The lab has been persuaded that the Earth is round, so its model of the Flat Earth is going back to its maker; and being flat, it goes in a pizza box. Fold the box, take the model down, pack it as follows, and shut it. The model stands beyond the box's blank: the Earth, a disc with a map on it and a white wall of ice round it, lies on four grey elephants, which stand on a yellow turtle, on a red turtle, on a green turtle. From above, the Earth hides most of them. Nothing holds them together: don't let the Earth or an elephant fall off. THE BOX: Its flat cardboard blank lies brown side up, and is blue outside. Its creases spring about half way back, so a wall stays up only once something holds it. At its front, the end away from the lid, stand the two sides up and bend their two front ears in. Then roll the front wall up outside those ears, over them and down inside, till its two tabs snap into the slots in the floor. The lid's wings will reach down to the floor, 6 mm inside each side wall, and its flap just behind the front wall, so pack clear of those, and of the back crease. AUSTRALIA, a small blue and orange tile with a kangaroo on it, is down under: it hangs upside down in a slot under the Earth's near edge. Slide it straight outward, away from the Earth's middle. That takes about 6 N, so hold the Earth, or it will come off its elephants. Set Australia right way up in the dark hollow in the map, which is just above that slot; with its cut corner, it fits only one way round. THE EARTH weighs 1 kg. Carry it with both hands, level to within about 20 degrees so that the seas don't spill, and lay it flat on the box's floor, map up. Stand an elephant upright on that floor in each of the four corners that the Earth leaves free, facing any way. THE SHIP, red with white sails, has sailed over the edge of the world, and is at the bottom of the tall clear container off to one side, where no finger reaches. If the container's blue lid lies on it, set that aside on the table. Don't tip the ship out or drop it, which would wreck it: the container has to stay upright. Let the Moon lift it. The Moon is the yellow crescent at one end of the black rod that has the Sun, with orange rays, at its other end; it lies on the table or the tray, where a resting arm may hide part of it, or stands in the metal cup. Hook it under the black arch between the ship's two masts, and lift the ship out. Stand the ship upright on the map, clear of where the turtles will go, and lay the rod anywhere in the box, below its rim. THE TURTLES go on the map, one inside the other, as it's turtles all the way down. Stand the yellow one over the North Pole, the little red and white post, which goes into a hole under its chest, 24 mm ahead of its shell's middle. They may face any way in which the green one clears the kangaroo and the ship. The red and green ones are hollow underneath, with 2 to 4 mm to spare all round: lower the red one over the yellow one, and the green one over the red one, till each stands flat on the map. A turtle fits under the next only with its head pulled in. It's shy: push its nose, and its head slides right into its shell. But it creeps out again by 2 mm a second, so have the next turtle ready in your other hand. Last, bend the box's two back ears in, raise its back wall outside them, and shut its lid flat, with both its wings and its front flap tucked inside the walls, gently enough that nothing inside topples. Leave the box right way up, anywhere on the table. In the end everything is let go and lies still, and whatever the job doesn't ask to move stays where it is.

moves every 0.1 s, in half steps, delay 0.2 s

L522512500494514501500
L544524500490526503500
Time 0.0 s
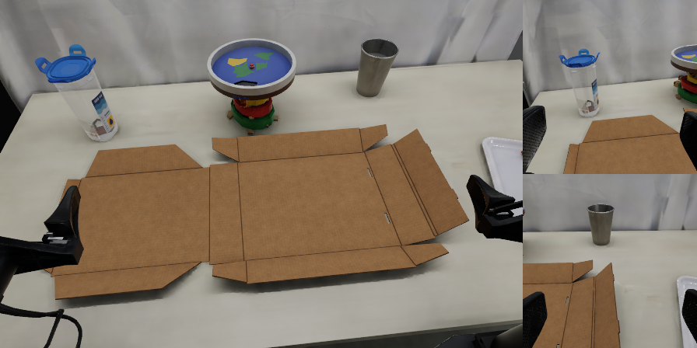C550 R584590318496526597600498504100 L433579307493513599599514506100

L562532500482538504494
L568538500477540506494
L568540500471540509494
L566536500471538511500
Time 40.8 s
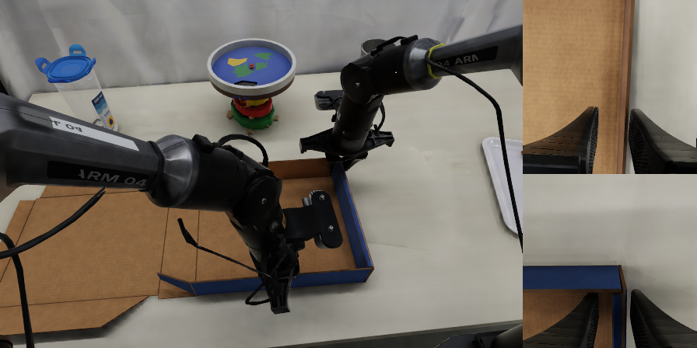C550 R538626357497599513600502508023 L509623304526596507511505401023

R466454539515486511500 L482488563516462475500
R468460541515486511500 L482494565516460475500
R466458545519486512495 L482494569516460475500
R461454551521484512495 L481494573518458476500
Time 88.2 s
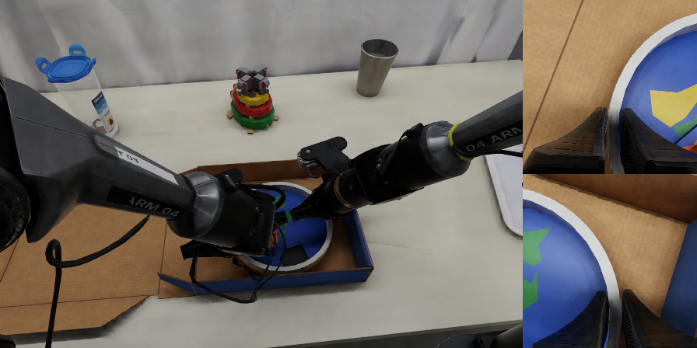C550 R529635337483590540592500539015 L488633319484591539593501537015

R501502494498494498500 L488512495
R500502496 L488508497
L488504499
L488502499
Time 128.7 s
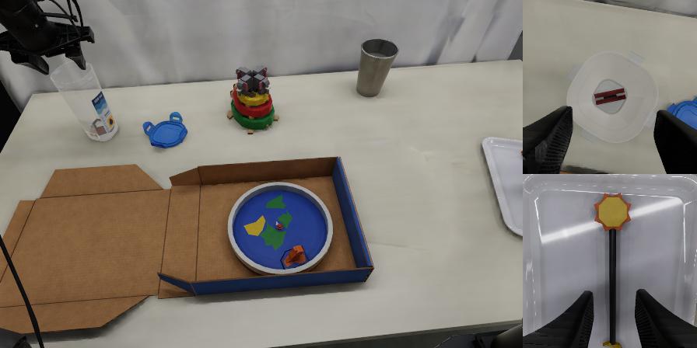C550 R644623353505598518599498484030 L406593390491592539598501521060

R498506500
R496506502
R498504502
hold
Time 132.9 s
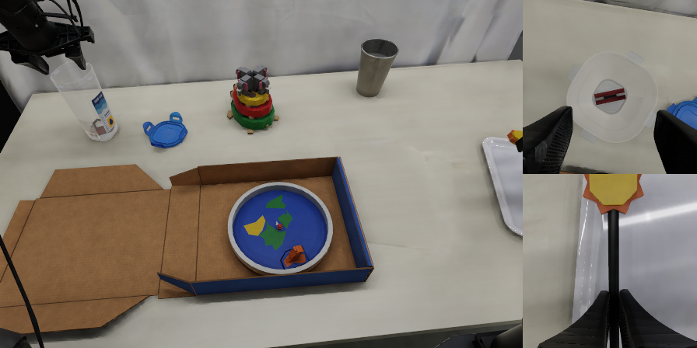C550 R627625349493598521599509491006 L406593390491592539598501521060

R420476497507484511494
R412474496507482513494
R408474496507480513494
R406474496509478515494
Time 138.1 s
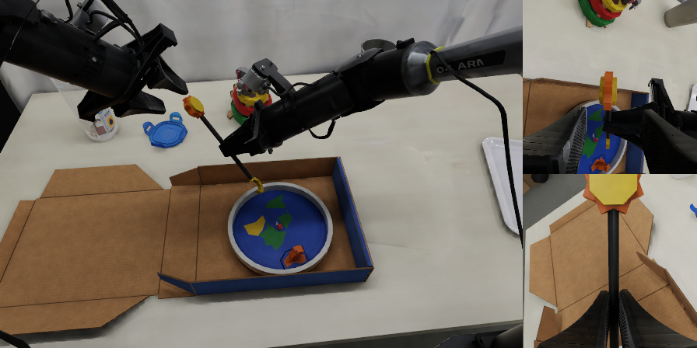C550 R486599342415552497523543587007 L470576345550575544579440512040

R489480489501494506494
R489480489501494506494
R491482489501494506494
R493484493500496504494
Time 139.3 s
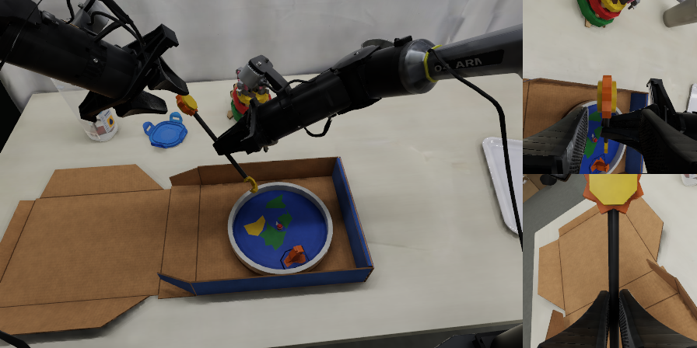C550 R484597341413549494519544588007 L470577345550574544579440511036

L509528515
L509526513
L507520509
L505518509
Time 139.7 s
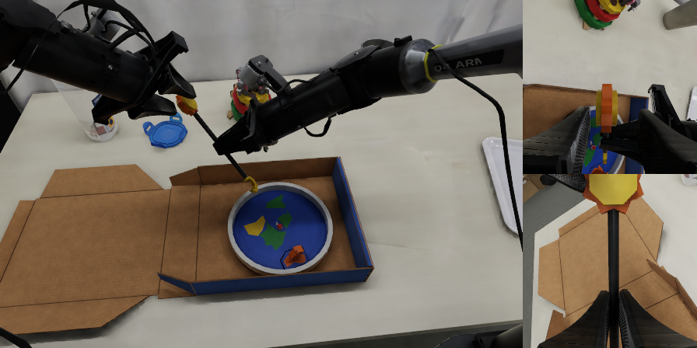C550 R484597341413550494519544588007 L472580348550574545579439511035

L507518509
L507522511
L507520509
L503516506
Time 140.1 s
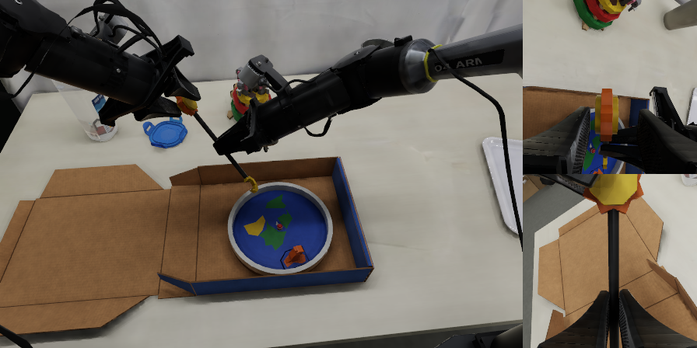C550 R484597341413550494519544588007 L474582349550574545579439511035

L502512502
L500510502
L500510502
L500508502
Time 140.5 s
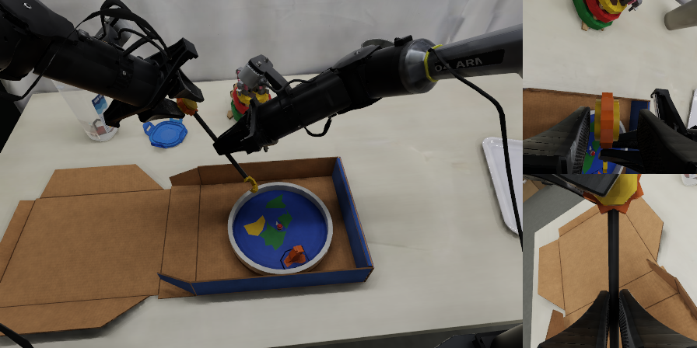C550 R484597341413550494519544588007 L474583350550574545579439511035

L500506502
L500504502498500500465
L500502500498500500465
L500500500500500500480
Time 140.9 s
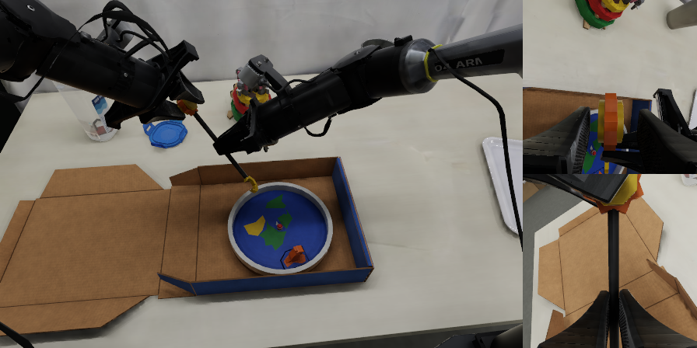C550 R484597341413550494519544588007 L474584350550574544579440512028

L502498500500500498485
L502498500500500498485
L502498500500500500485
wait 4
R500500498500500500514
R500500498502500500508
R500500500502500500505
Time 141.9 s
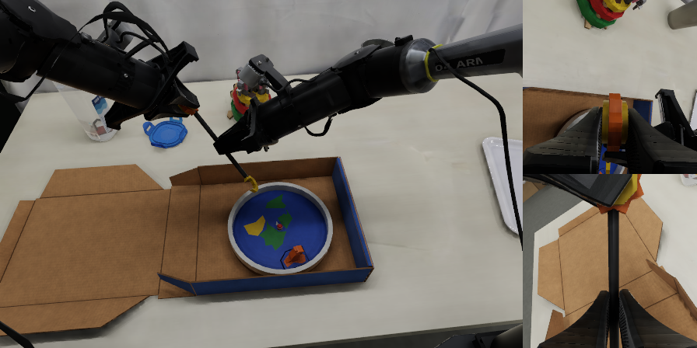C550 R484597341413550495519544588008 L474584350550574544579440512016

hold
R502502502 L496498502
R502502502 L496500502
R502502502
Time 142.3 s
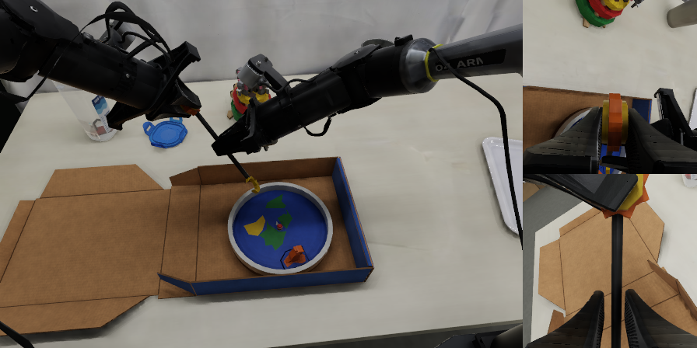C550 R484596340413549494519543588015 L475584350550574544579439512016

R502502502500500500513
R502502502498500500513
R502502502498500500508
hold
hold
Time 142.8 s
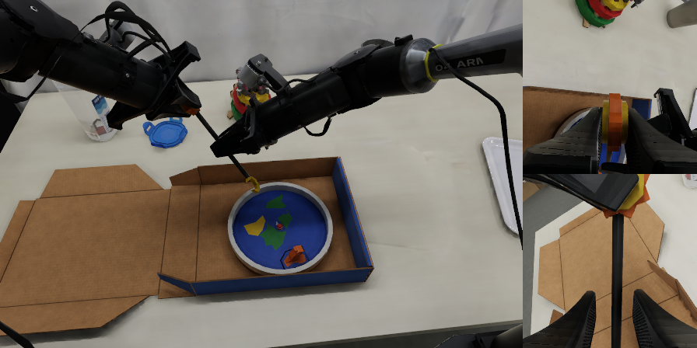C550 R484596340413549494519543589027 L475584350550574544579439512016

hold
R522490502
R546480504
R566474506498504496500 L477488512505496509490
R576474503499504492500 L456478526511490517490
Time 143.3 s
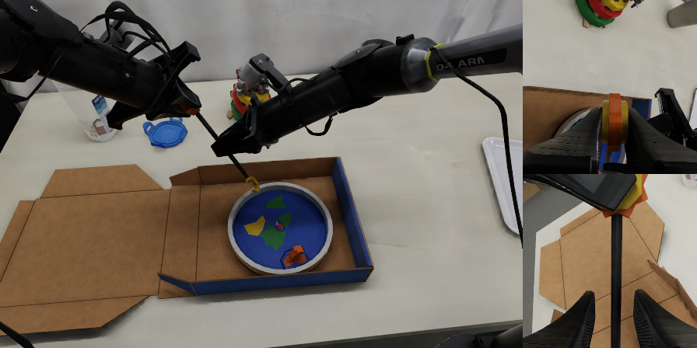C550 R486595341413549494519544588028 L475584350550574544579439512016

R572488500497508486500 L443470533514486523490
R568502502494510481500 L441466535516486526490
R572512502492516475500 L439460537518484526490
R580518505493520471500 L437456537520484526490
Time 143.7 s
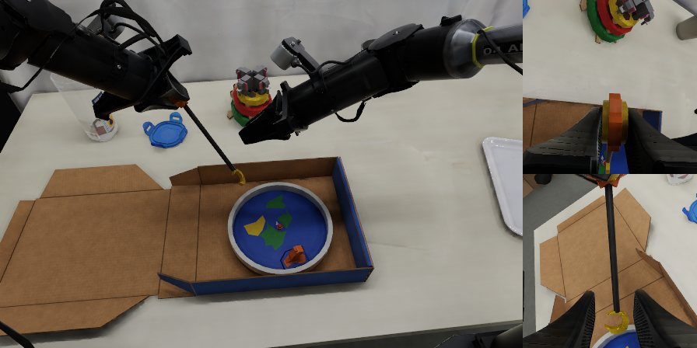C550 R496591342415552497524543587028 L469582353542577548583446513016

R580518507493522471500 L437456537520484526490
R577518513497524472500 L437454537520484524490
R577518515497526472500 L439454537520484524490
R577518515498528472500 L440454537520484524490
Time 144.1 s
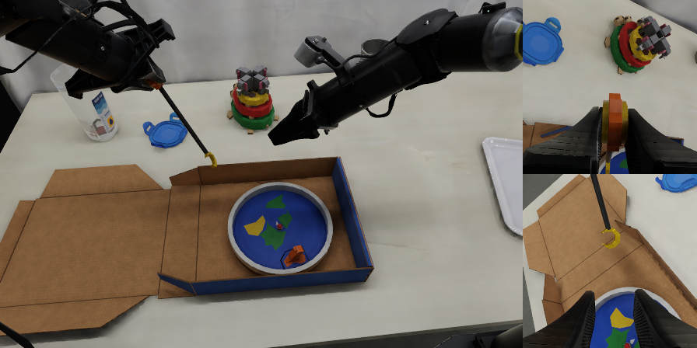C550 R508593342423564501537543582028 L459578359527578557589457516016

R577516515498528474500 L436452539522484524490
R575516515500528476500 L432450542522482526490
R573514517502528478500 L428450544522482526490
R571514516502526478500 L428450544522480526490
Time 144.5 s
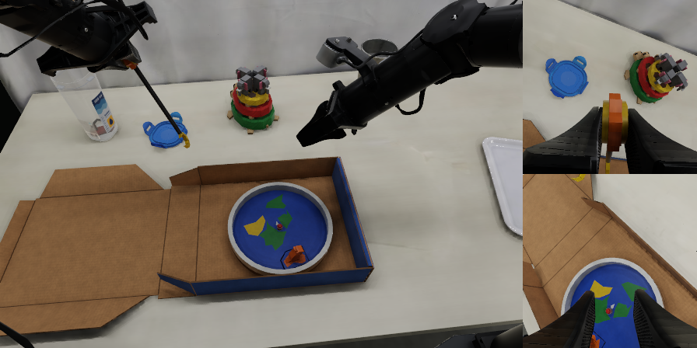C550 R520595343433574509553539575028 L450572364513575565592467520016

R575514517502530476500 L426454544522482526490
R581514517502532474500 L428454546522482526490
R587514518504536474500 L428452546522484526490
R591514518504536474500 L430450544522484526490
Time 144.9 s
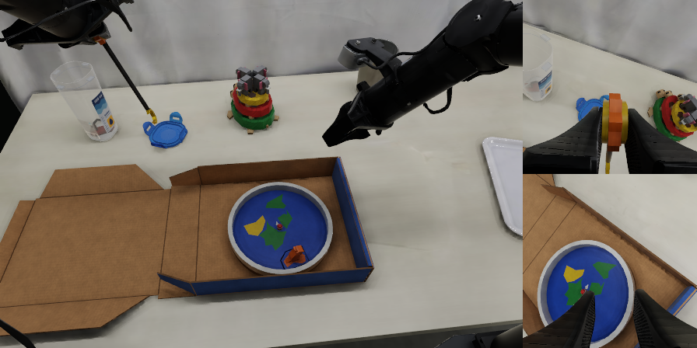C550 R531597345445582516567532567028 L439565371495568573594477527016

R591514518506536476500 L430450544522484526490
R591514518506536476500 L432448544522484526490
R591512520508536477500 L432448544522486526490
R587510520508536479500 L434450542522488526490
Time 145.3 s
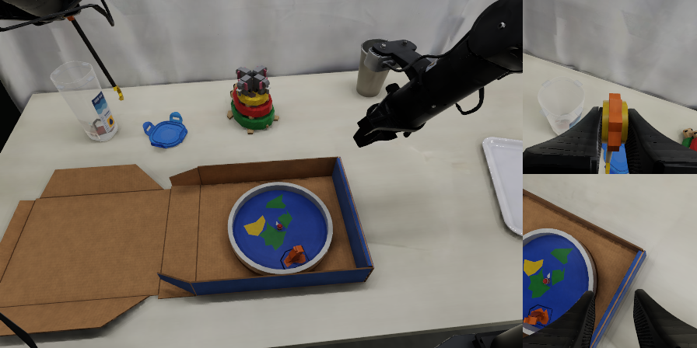C550 R544599346460588525582522552028 L427559378479559578593487535016

R563506518509526485500 L455462530517492518490
R555504515509522487500 L461470527515494515490
R551504515509520489500 L464476525513496515490
R551502515509520489500 L463476527511496515490
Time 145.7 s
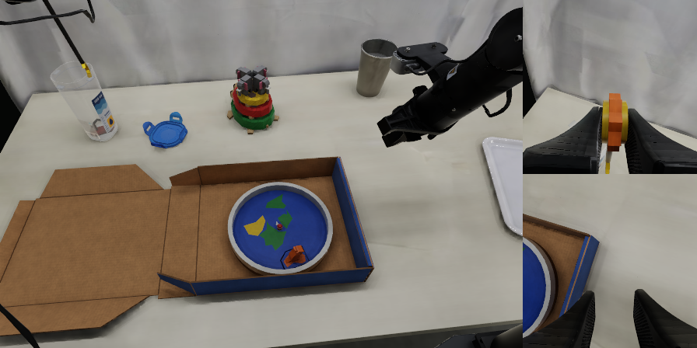C550 R556601348475591532592512538028 L417553383467549580591495541016

R541502514507516491500 L470480521509496513490
R533500513507512493500 L482488517507498509490
R529500511507510493500 L491496511505500507490
R527500510509510495500 L497502510
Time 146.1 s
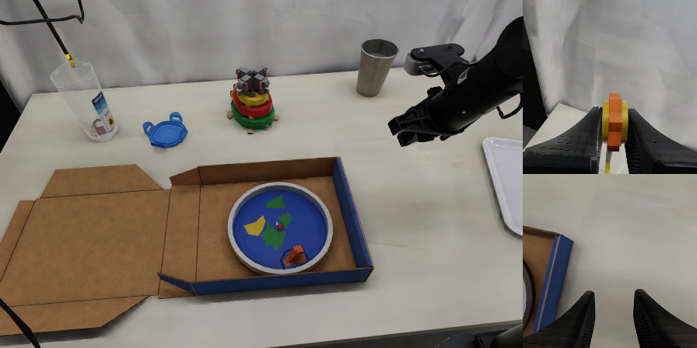C550 R563602349483592535596506529028 L411552387461544581590499544016

R525500510509510495500 L497504508
R523498512509510495500 L497508506
R521498512507508495500 L497512506
R521498510507508495500 L499512506
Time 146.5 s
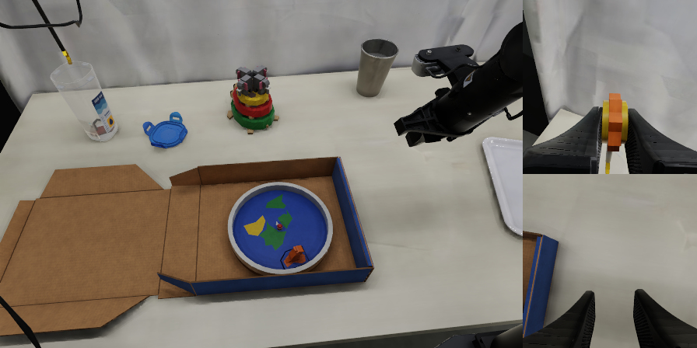C550 R567602349488592537597503524028 L410552388460542582590500544016

R515498509506504497500 L500508504
R509498509506502499500 L502504502
R505496509506500499500
R503496508506500499500
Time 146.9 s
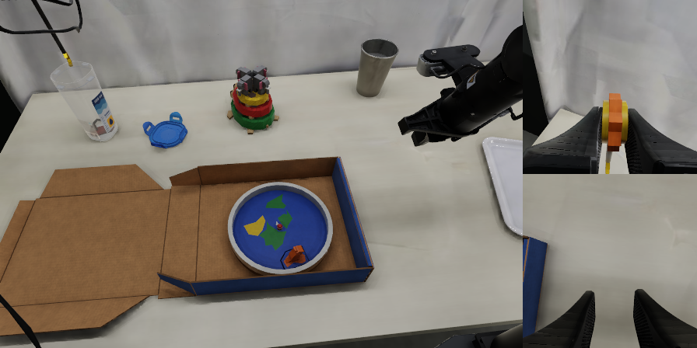C550 R569602349491592538598501520028 L410553389460542582590500544016

R503496508506500499500
R503496508506500499500
R501498506
R502498504
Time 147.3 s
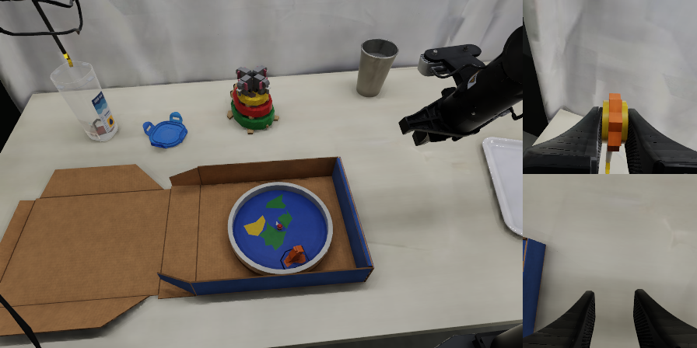C550 R570602350491592539598501520028 L410553389460541582590500544016

hold
hold
hold
L498522504496500500490
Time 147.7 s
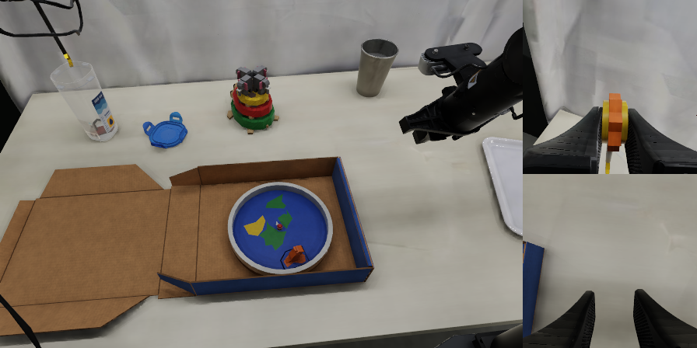C550 R570602350492591540598500520028 L410554389460541582590500543016

L495544510492500497490
L493564513488500495490
L490576517486500495490
L490576517486500495490
L492572519487500493490
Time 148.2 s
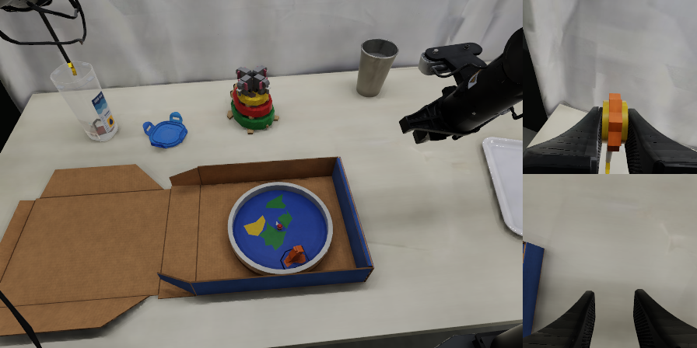C550 R570602350492591540598500520028 L409560390461545580590501543016

L492564519489500493490
L492558521489500493490
L494532518494500495490
L494524518496500496490
